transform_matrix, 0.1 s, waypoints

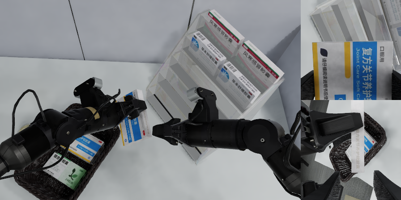R 234 -59 322, 29 74 -60, 27 -67 -69, 40. L 308 21 275, 51 -59 -63, 3 -72 70, 80. Camera -20 -7 897, 50 -3 -86, 1 -100 4
right matrix: 0.919 0.271 0.285 0.234 -0.034 -0.666 0.745 -0.059 0.392 -0.695 -0.603 0.322; gripper: 0.040
left matrix: 0.863 0.025 0.505 0.308 0.367 -0.717 -0.592 0.021 0.347 0.696 -0.628 0.275; gripper: 0.080

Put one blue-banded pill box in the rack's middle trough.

right matrix: 0.924 0.263 0.278 0.235 -0.031 -0.672 0.740 -0.058 0.382 -0.692 -0.613 0.319; gripper: 0.041
left matrix: 0.856 0.013 0.516 0.310 0.373 -0.707 -0.601 0.019 0.357 0.708 -0.610 0.285; gripper: 0.075
